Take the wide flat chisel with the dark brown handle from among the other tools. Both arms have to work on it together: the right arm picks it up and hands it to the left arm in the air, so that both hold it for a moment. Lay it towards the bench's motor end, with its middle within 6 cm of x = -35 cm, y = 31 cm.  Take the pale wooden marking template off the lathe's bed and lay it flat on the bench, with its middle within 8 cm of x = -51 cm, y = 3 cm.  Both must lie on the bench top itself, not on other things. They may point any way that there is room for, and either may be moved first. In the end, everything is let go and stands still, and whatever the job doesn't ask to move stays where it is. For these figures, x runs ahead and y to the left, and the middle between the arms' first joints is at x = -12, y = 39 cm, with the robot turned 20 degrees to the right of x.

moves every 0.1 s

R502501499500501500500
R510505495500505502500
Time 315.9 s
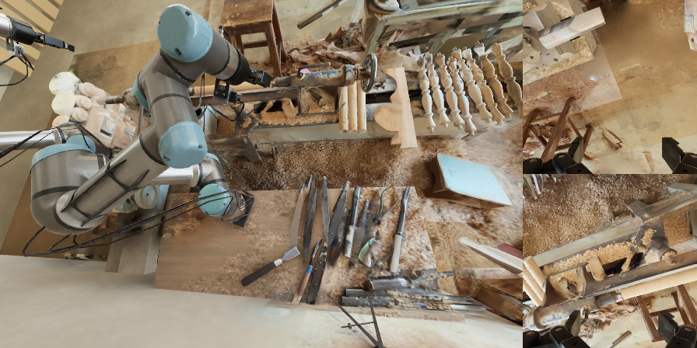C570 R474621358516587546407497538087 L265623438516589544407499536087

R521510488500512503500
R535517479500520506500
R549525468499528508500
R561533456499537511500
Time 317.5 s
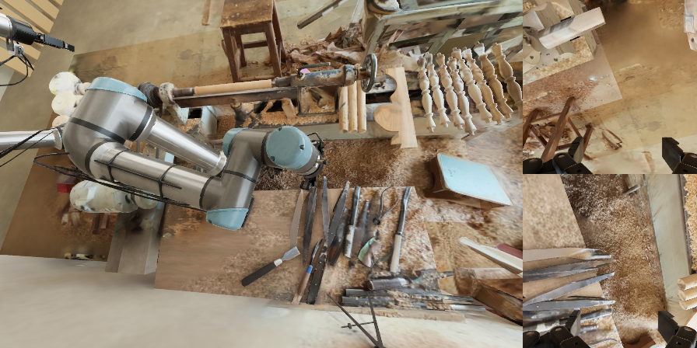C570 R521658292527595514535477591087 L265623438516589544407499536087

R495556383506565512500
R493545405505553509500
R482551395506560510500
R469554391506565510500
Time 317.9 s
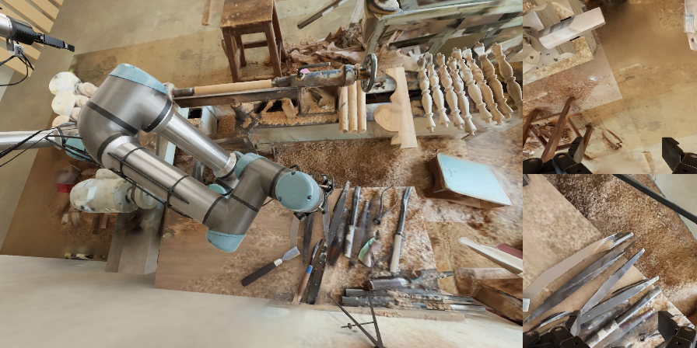C570 R521670267524597505575478562087 L265623438516589544407499536087

R472544413505552508500
R460548408505558509500
R449550408506562509500
R437554406506568509500
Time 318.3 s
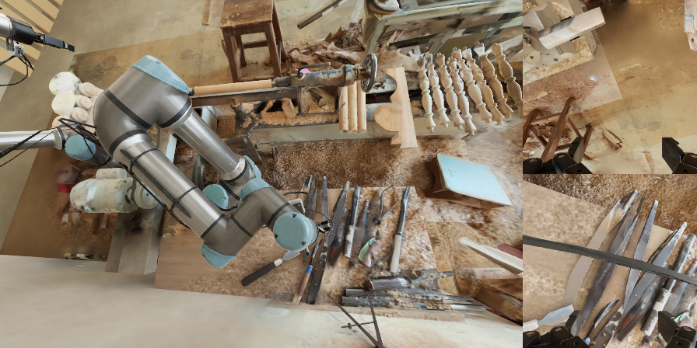C570 R512682244517598500597483518087 L265623438516589544407499536087

R426556409507572509500
R420555417507572509500
R418552429506569509500
R419548441506564508500
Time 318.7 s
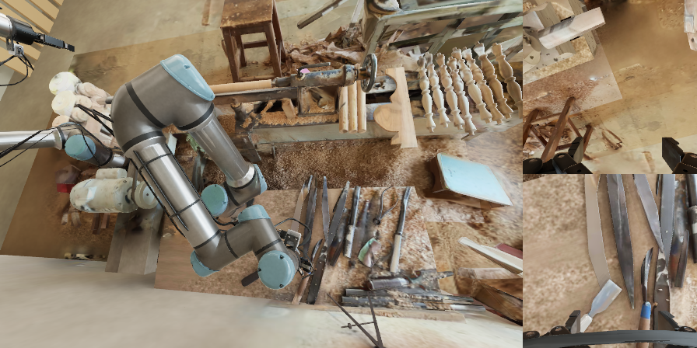C570 R495695223509600497591491460087 L265623438516589544407499536087

R424543453505558507500
R431537464504551506500
R441531474504543505500
R453524482503535504500
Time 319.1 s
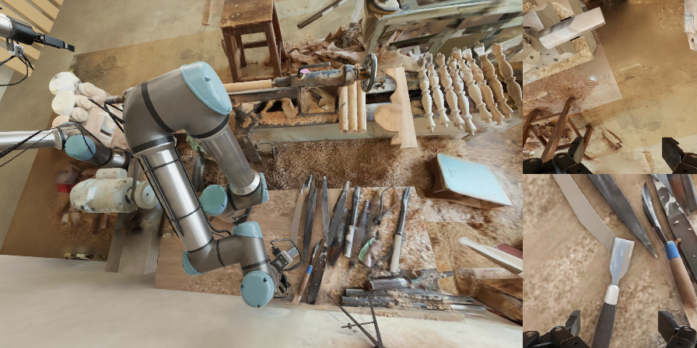C570 R478704213502600498565497424087 L265623438516589544407499536087

R466517488502525503500
R478511493501516502500
R487506496501509501500
R493504498500505501500
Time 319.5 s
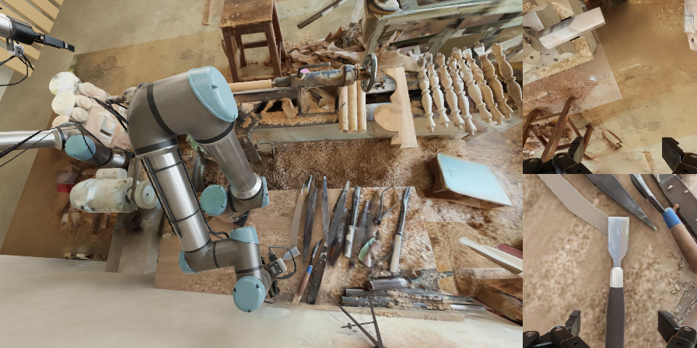C570 R472707210500600499552499415087 L265623438516589544407499536087

R496502499
R498501500
hold
hold
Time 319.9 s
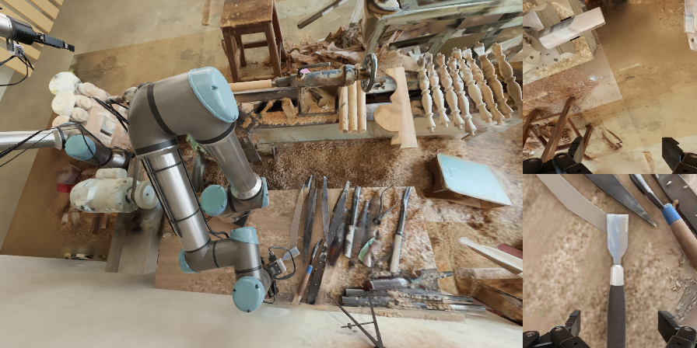C570 R471707210500600499551499414087 L265623438516589544407499536087

hold
hold
hold
R498506499501500500460
R497512498501500500460
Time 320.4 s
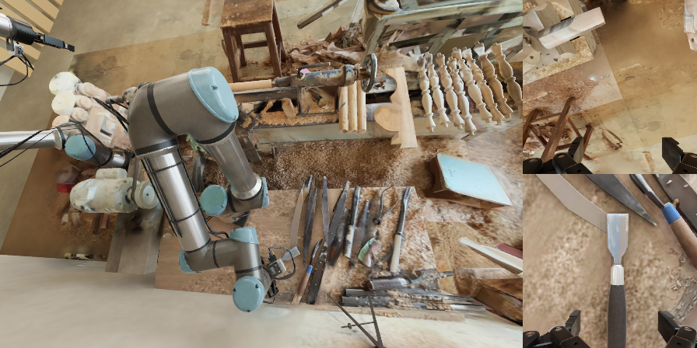C570 R471708210500600499551499414087 L265623438516589544407499536087

R495517497501500500460
R494520496
R494522496500500500467
R494520496500500500484
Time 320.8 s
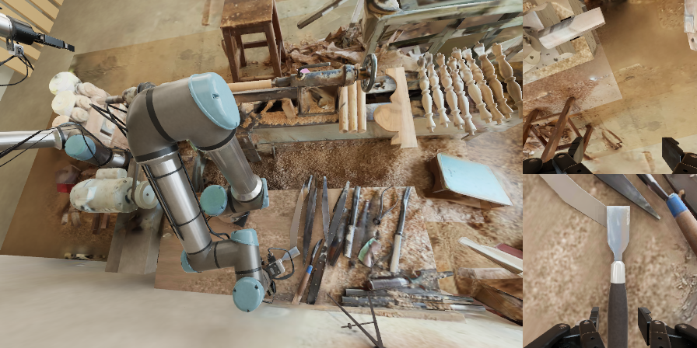C570 R470712209500600500550500414048 L265623438516589544407499536087

R496521497
R497522498
R498523499
R499524500
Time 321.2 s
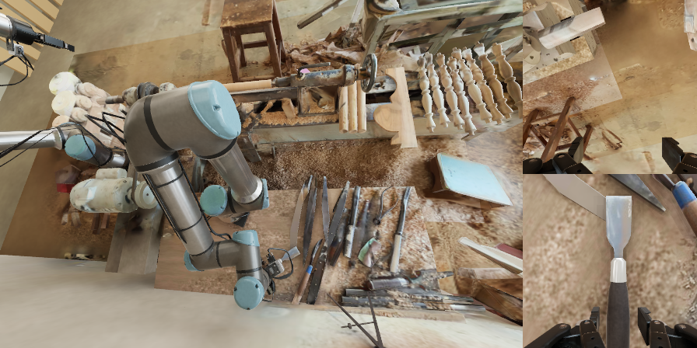C570 R469717209500600500550500414048 L265623438516589544407499536087

R499521500
R500518500
R500515500
R500512500
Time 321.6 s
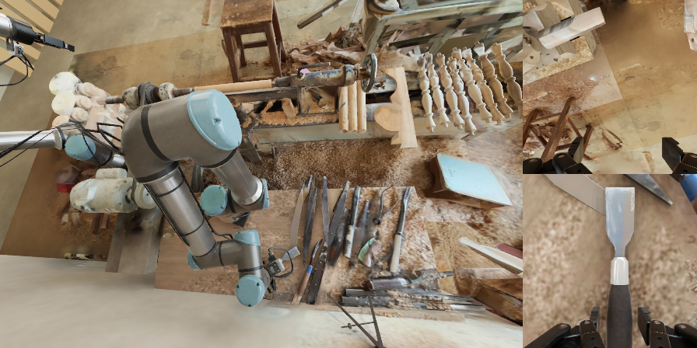C570 R469722209500600500550500414048 L265623438516589544407499536087

R500510500
R500506500
R500503500
R500502500500500500460
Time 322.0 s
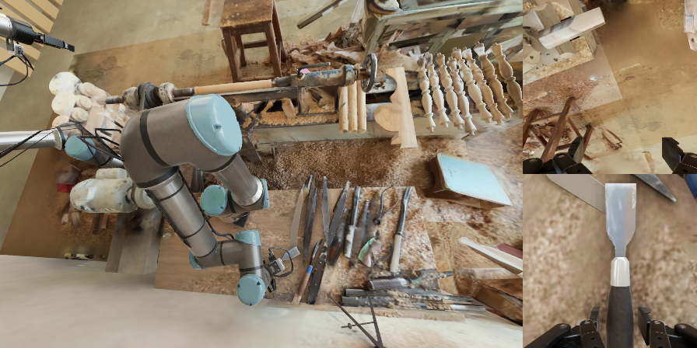C570 R469724209500600500550500414048 L265623438516589544407499536087

R500501500500500500460
R500500500500500500460
hold
R500500500500500499460
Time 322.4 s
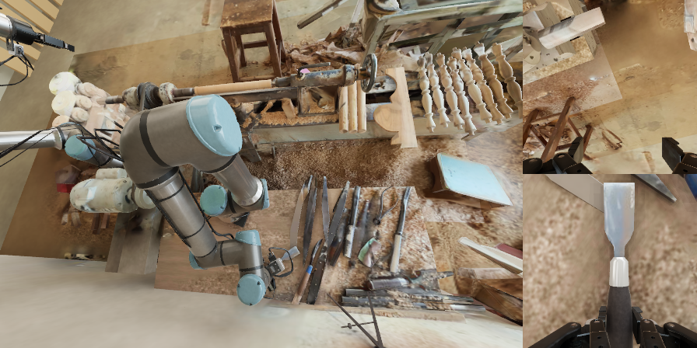C570 R469724209500600500550500414031 L265623438516589544407499536087

R500500500500500499469
R500500500500500499469
R500500500500500500469
hold
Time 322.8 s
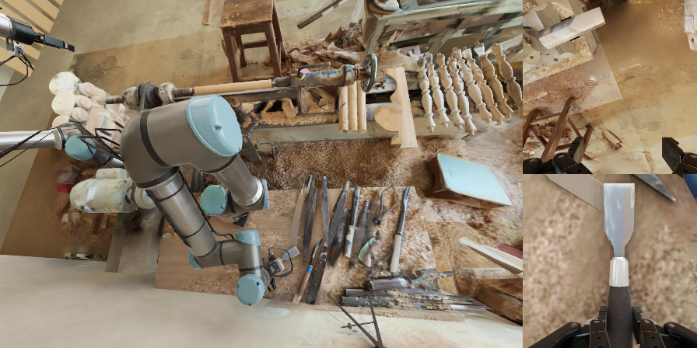C570 R469724209500600500550500414031 L265623438516589544407499536087

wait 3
R500494501
R500488501
R500482501
R500477500
R500475500
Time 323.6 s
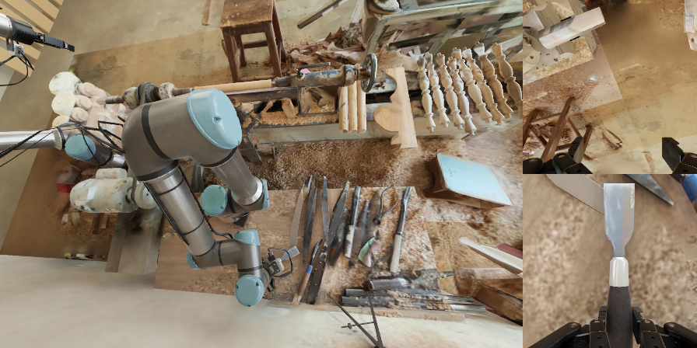C570 R468721209500600500550500413031 L265623438516589544407499536087

R500478500
R499479502
R497479505
R496479507500499500490
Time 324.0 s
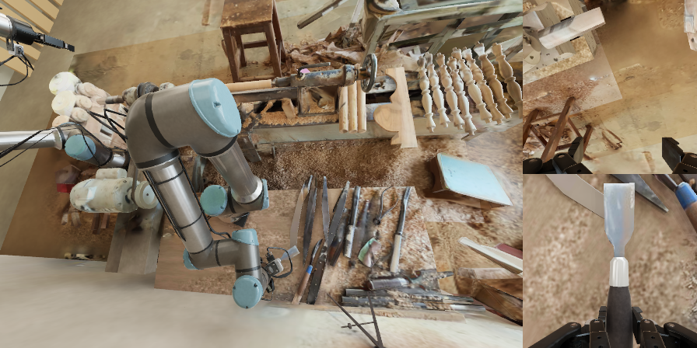C570 R468716210500600500550500414031 L265623438516589544407499536087

R496481507
R495482508
R494482509500498500490
R493481511
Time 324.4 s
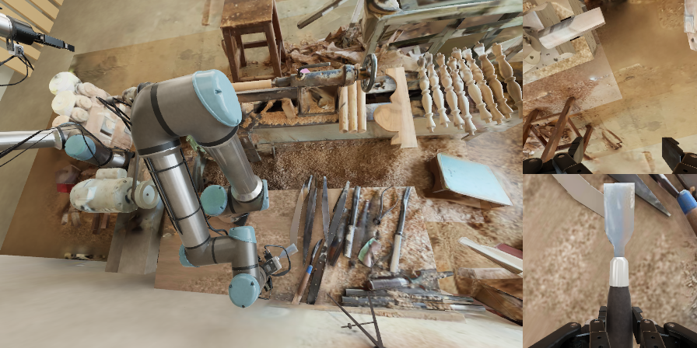C570 R467712212500600501551501414031 L265623438516589544407499536087

R493481512
R495485510
R496489506
R498493503
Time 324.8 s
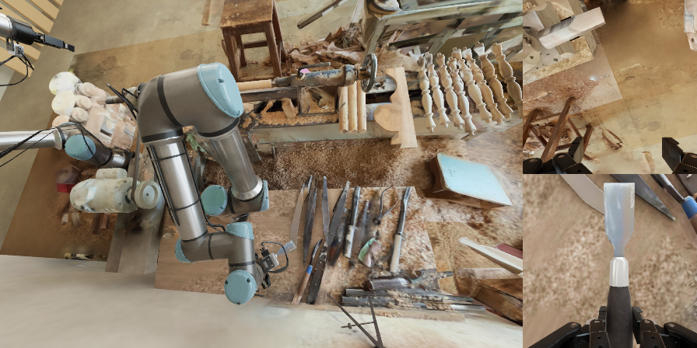C570 R465708215500600501552501415031 L265623438516589544407499536087

R499495501
R500497500
R500498499
hold
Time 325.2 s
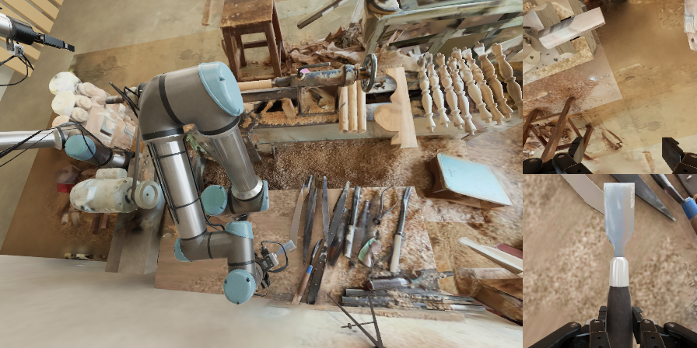C570 R465708215500600501552501415031 L265623438516589544407499536087

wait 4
R495500498499500500490
R482499490497502502490
R462497480493505505490
R436494472490510509490
